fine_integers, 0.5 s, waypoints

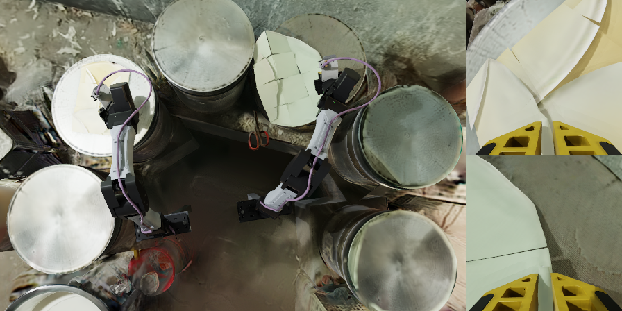R 447 -492 942, 72 -17 -68, 0 -97 25, 9. L 453 306 931, 37 63 -69, 60 -72 -35, 7. Camera 132 -79 2111, 7 -3 -100, -17 -98 2
44693,-49186,94159,26790,1364,11325,862,45293,30646,93106,-23756,-6674,-7633,718

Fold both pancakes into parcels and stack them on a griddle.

44578,-50994,94159,27355,924,11078,0,45273,30615,93033,-23816,-6502,-7550,3962
